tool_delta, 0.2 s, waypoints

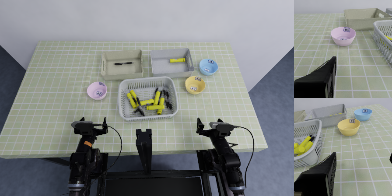R 290 774 297, -6 39 92, 99 15 0, 100. L -276 774 307, -3 38 92, 100 7 1, 100. Camera 894, -2 87 48, 100 2 0

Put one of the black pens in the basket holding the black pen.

L502503499498498498461
